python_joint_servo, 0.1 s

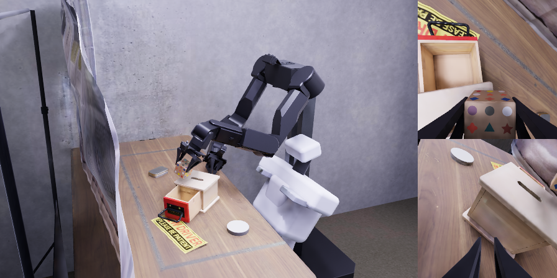R joints -33 -2 52 -65 5 24 13, 469 191 83, 43 80 -41, 87 -24 44, 15. L joints 46 -14 -16 67 32 48 -70, 635 284 187, 55 0 -83, 54 -76 36, 54. Camera 1020 1693 841, -31 -88 -34, -94 34 0
right.servo_j([-0.571, -0.031, 0.901, -1.140, 0.095, 0.416, 0.226])
right.gripper.move(0.015)
left.servo_j([0.811, -0.239, -0.279, 1.171, 0.559, 0.836, -1.219])
left.gripper.move(0.054)

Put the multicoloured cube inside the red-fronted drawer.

right.servo_j([-0.633, -0.111, 0.926, -0.943, 0.127, 0.394, 0.152])
right.gripper.move(0.016)
left.servo_j([1.047, -0.246, -0.386, 0.713, 0.518, 0.767, -1.265])
left.gripper.move(0.043)
